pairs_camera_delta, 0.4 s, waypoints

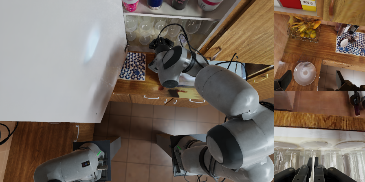R 125 -299 959, -5 -77 63, -100 6 -1, 9. L -533 -9 752, -4 -29 96, 100 -8 2, 89. Camera 1496, 0 -19 -98

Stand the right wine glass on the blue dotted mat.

R: position x=+0 y=-2 z=-11 grip=-9
